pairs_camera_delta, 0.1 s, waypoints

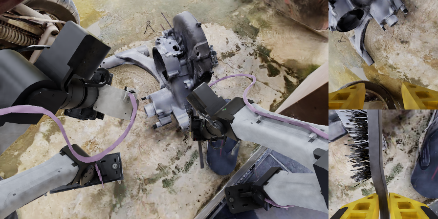R 108 72 737, -17 25 95, 98 3 17, 10. L -132 -33 528, 17 -3 99, -24 97 7, 39. Camera 899, -1 -34 -94

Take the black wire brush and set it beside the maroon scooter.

R: position x=-37 y=-10 z=-8 rotation rx=+1.0 ry=-2.4 rz=+6.3 grip=-10 | L: position x=-2 y=+15 z=+6 rotation rx=-0.6 ry=-1.5 rz=+6.1 grip=-1
